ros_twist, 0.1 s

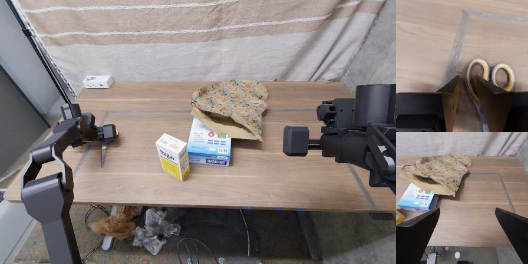R 350 -249 283, 77 0 -64, 0 -100 -1, 86. L 588 469 19, 63 11 -77, 19 -98 1, 23. Camera 28 9 644, 68 4 -73, 2 -100 -3

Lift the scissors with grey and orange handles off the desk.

right_twist: {linear: {x: 0.000, y: 0.000, z: 0.000}, angular: {x: 0.00, y: 0.00, z: 0.00}}
right_gripper: {position: 0.086}
left_twist: {linear: {x: 0.001, y: -0.004, z: -0.012}, angular: {x: 0.00, y: 0.00, z: -0.02}}
left_gripper: {position: 0.000}
